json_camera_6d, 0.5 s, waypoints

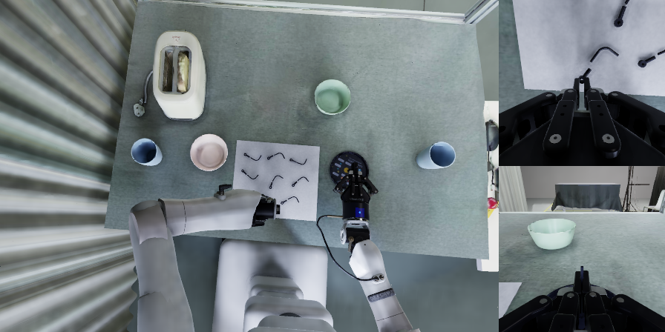R 319 3 1000, 8 -95 32, 100 8 -2, 4. L 23 134 1008, 1 15 99, 100 2 -1, 8. Camera 1049, 0 -15 -99
{"right": {"position": [0.319, 0.003, 1.000], "rotation": [0.010, -0.318, -0.948, 0.997, 0.078, -0.015], "gripper": 0.004}, "left": {"position": [0.023, 0.134, 1.008], "rotation": [0.018, -0.988, 0.155, 1.000, 0.017, -0.010], "gripper": 0.008}}

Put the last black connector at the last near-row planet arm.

{"right": {"position": [0.319, 0.003, 0.999], "rotation": [0.009, -0.315, -0.949, 0.997, 0.075, -0.015], "gripper": 0.000}, "left": {"position": [0.024, 0.136, 1.018], "rotation": [0.012, -0.988, 0.153, 1.000, 0.011, -0.007], "gripper": 0.005}}
